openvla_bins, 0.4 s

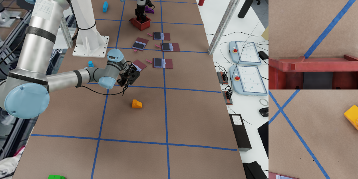R -27 -60 1139, 22 35 91, -65 75 -13, 87. L 57 -643 1656, -1 59 81, 56 67 -48, 65. Camera 1001, 1 -59 -81

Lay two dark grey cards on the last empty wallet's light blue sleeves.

128 128 128 128 128 128 255 128 130 131 128 128 128 188
